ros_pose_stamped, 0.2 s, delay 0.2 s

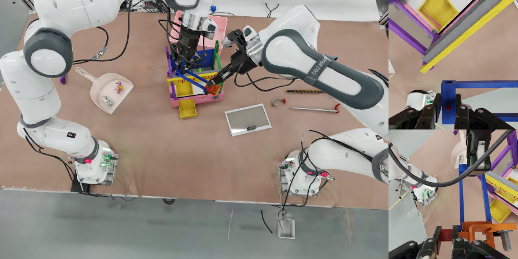R 202 -38 430, -15 65 -74, 76 -40 -51, 16. L 294 85 366, -43 24 -87, -49 -87 0, 20. Camera -207 10 1090, 32 1 -95, 5 -100 1
right_pose: {position: {x: 0.2022, y: -0.0382, z: 0.4295}, orientation: {x: -0.833, y: -0.420, z: -0.085, w: 0.349}}
right_gripper: {position: 0.0163}
left_pose: {position: {x: 0.2939, y: 0.0848, z: 0.3664}, orientation: {x: -0.936, y: 0.243, z: 0.245, w: 0.063}}
left_gripper: {position: 0.0202}

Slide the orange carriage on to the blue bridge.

right_pose: {position: {x: 0.2115, y: -0.0217, z: 0.4291}, orientation: {x: -0.832, y: -0.419, z: -0.089, w: 0.352}}
right_gripper: {position: 0.0000}
left_pose: {position: {x: 0.2934, y: 0.0842, z: 0.3663}, orientation: {x: -0.936, y: 0.243, z: 0.245, w: 0.063}}
left_gripper: {position: 0.0000}
